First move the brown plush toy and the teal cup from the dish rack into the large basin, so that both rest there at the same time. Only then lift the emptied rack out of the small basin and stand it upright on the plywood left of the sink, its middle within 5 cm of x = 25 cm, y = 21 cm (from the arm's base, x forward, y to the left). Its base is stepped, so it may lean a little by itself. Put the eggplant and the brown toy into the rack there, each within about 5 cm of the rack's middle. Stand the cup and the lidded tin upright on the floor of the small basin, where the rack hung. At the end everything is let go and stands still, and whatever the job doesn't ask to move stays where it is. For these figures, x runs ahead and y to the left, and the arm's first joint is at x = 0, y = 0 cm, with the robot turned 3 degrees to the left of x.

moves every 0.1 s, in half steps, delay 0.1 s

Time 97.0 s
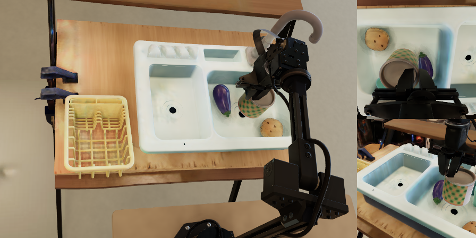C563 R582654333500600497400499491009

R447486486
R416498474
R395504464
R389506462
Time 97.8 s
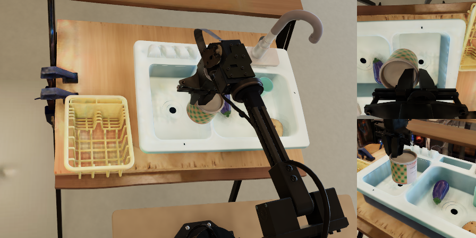C563 R549651324499600498400499492009

R457564483
R483568489
R498560493495500496492
R504546495
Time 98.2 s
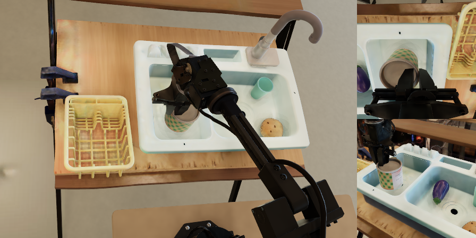C563 R541660322499600500400499490009

R504538495
R505524497497502497524
R505514497497500497524
R504510498497500497518
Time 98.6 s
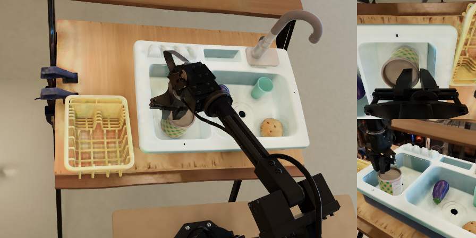C563 R541664322500600500400500490021

R504510498
R504510498
R505510497
R504508498
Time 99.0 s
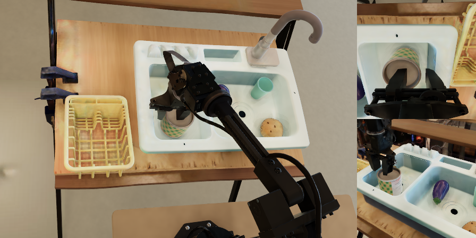C563 R541665322500600499400500490031

R504504498
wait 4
R500484503502502501500
R500468503
R512460510503502503519
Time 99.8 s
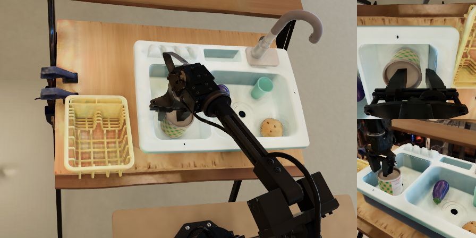C563 R541665321501600497401501490031

R523460516503502503519
R553470530503502503511
R574484539
R599492549
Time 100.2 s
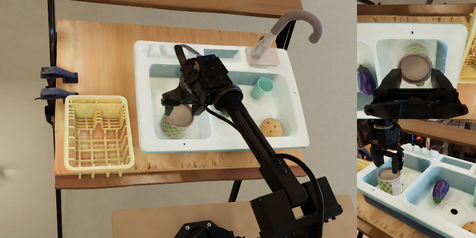C563 R548661324501600497401501490049

R613494555
R620498555500506503500
R620500555499506504500
R614500553499506504500
